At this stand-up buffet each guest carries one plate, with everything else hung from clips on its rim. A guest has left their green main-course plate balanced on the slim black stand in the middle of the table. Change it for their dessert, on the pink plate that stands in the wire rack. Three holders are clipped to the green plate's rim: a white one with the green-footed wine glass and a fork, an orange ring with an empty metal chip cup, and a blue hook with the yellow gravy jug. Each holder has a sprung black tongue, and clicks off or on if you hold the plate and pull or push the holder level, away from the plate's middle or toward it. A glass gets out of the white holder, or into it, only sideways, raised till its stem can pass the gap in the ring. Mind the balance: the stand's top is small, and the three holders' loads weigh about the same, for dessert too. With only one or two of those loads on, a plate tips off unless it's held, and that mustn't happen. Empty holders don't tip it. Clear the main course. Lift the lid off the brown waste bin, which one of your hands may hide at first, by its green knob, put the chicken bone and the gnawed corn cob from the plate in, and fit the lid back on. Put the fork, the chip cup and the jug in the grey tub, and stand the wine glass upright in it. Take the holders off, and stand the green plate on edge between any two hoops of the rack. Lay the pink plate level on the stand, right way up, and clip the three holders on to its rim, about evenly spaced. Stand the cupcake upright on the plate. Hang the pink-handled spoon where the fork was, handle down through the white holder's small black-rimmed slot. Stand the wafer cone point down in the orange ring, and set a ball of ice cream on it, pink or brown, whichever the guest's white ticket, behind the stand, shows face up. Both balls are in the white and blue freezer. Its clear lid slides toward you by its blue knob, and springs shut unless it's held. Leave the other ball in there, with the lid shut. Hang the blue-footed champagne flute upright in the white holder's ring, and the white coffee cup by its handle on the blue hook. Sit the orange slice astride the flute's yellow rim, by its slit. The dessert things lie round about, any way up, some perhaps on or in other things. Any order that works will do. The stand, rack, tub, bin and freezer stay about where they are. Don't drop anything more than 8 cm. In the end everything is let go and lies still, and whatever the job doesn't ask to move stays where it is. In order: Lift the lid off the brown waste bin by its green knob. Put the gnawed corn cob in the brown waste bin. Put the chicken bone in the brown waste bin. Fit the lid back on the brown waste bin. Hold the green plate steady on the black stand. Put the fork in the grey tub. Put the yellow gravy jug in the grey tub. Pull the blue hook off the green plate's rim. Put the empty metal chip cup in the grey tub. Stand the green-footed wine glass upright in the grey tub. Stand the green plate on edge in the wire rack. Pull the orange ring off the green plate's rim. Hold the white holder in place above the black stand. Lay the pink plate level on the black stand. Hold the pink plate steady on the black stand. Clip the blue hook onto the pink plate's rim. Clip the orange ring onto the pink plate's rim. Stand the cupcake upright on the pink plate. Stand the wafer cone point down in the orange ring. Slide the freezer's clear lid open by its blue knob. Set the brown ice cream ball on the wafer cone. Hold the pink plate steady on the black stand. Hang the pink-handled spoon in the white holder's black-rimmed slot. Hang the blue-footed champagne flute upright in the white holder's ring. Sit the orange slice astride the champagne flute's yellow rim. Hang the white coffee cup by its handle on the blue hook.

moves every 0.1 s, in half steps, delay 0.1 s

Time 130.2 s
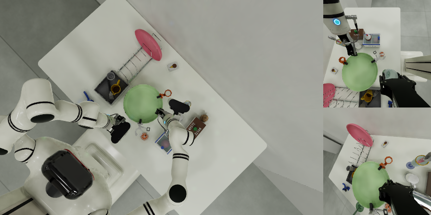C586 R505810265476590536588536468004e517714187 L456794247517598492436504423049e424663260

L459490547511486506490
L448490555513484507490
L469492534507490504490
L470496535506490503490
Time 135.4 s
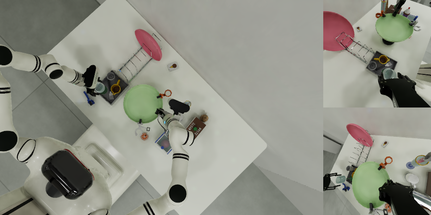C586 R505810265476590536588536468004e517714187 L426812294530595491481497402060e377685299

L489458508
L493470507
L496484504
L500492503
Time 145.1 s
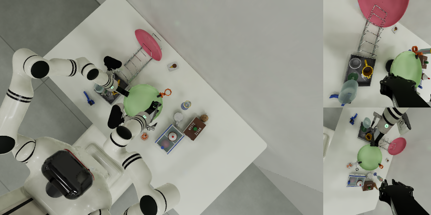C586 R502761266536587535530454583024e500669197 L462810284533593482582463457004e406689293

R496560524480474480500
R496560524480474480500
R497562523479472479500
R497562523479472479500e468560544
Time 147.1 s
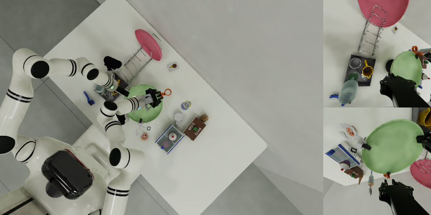C586 R504797282560575527459500591024e474705220 L462810284533593482582463457004e406689293

R496506499
R496506499
R496506499
R496504499
R499504499
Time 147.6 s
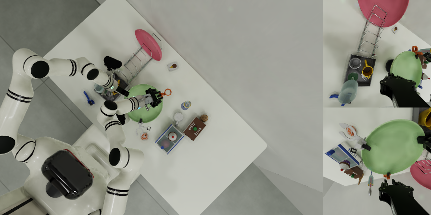C586 R504798282559576527459500591024e474706220 L462810284533593482582463457004e406689293

hold
hold
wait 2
R506512506499496499500
R510522510497494500500
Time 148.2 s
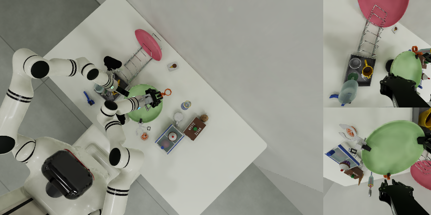C586 R504799282559576527458500591024e474706220 L462810284533593482582463457004e406689293

R513526510
R516526510
R510520504
R506512500
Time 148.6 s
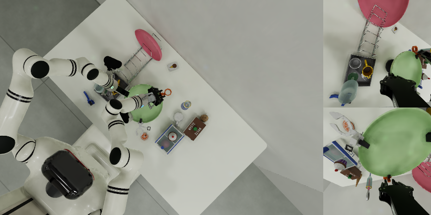C586 R507804284558576528457501590024e473711219 L462810284533593482582463457004e406689293

R504506501499500501489
R506504503500500500489
R501504501500500500479
R500502500500500500485
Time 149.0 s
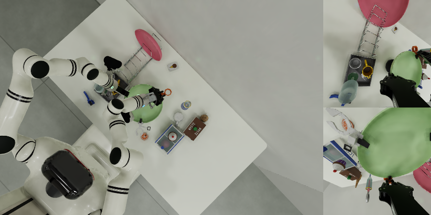C586 R507805285558577527456501590012e473713219 L462810284533593482582463457004e406689293

R501500499500500500489
R501498499500500500489
R501498499500500500489
R508500503
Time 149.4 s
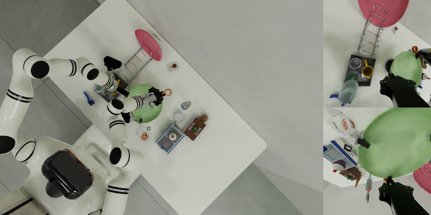C586 R507805285558577528456501590012e473713219 L462810284533593482582463457004e406689293

R514500506
R523500508
R530498513
R520498508
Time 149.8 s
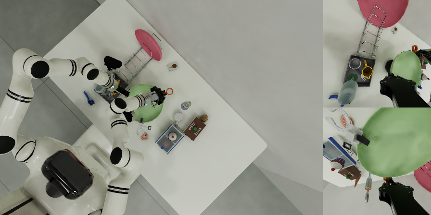C586 R511804286558577528456501590012e473714219 L463810284533593482582462458004e406689293

R508500506
R511498508
R517494508
R507500504
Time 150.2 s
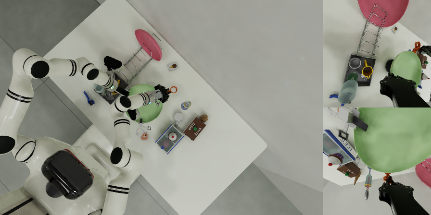C586 R515803288558576528456501590012e473715218 L462810284533593482582462458004e406689293

R507492504
R511482506
R511482506
R504490504
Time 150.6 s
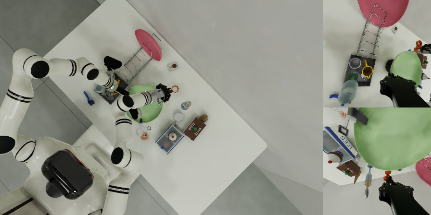C586 R517802289558577527456501590012e474715218 L462810284533593482582462458004e406689293

hold
hold
hold
hold
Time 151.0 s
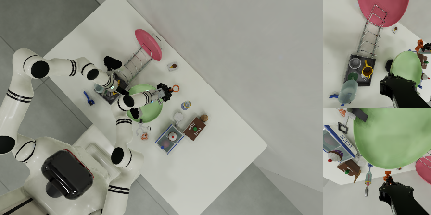C586 R517801289558577528456501590012e476713218 L462810284533593482582463458004e406689293

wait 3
R492488497499494504490
R486476494496488510490
R489450494494480514490
R482436493496472518490
R476434490497470520490
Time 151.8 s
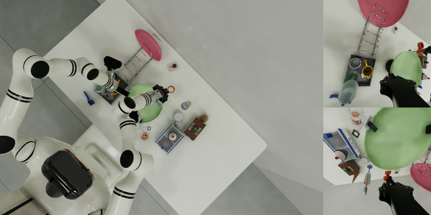C586 R510797287547583530444501583012e484704217 L462810284533593482582463458004e406689293

R482436487496472518490
R472452480497472517490
R463462477500472517490
R456476470501468513490
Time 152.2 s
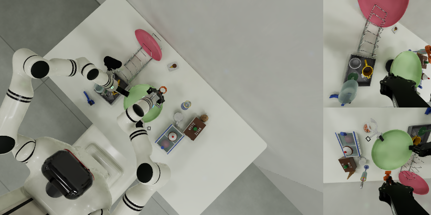C586 R501786283525590537424495565012e499690208 L462810284533593482582463458004e406689293

R453484468506468508490e555490450
R449496463507466507490e551500452
R453504462508468506490
R472502475507480504490
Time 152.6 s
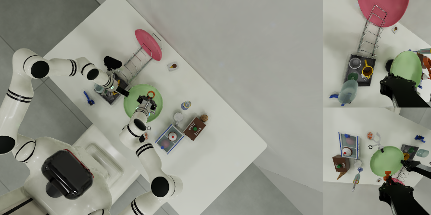C586 R490785276511589544412488546012e508688200 L462810284533593482582463458004e406689293

R467502476507480504490
R453504468508472506490
R465506473504478504490
R469504475504478504490
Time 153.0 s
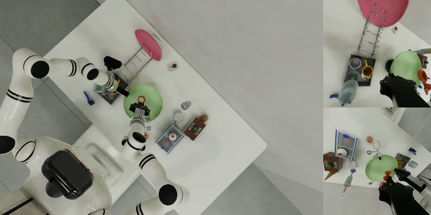C586 R481786270499587549406483528012e513688194 L462810284533593482582463457004e406689293

R450504468508470506490
R463506472506480506490
R466506475506480503490
R452508469507472504490
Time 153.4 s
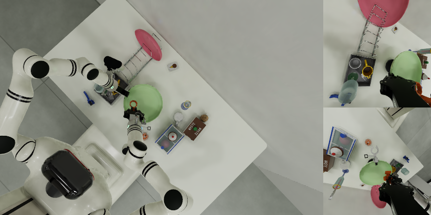C586 R472786265488585552403480510012e516690190 L462810284533593482582463457004e406689293

R462508473504478504490
R466516477507480501490
R455528472508472500490
R460528475504478501490
